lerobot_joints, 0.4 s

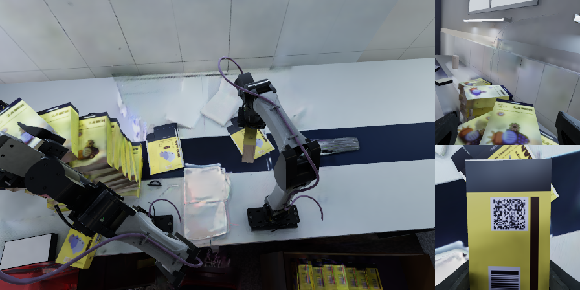R joints 15 95 91 -79 8 28, 314 -184 219, 15 -10 -98, -23 -97 7, 44. L joints 53 36 82 -36 -1 -9, 101 386 565, 59 79 16, 78 -61 16, 77. Camera -145 -22 968, 46 -3 -89, -8 -100 -1
{"right_j1.pos": 15.4, "right_j2.pos": 95.0, "right_j3.pos": 91.1, "right_j4.pos": -79.4, "right_j5.pos": 7.8, "right_j6.pos": 27.5, "right_grip.pos": 49, "left_j1.pos": 52.8, "left_j2.pos": 35.8, "left_j3.pos": 81.6, "left_j4.pos": -36.4, "left_j5.pos": -0.7, "left_j6.pos": -8.9, "left_grip.pos": 86}

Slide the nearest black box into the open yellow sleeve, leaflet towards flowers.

{"right_j1.pos": 17.3, "right_j2.pos": 95.4, "right_j3.pos": 92.5, "right_j4.pos": -80.9, "right_j5.pos": 13.5, "right_j6.pos": 42.8, "right_grip.pos": 37, "left_j1.pos": 82.9, "left_j2.pos": 36.9, "left_j3.pos": 78.3, "left_j4.pos": -38.0, "left_j5.pos": 20.2, "left_j6.pos": -18.1, "left_grip.pos": 88}
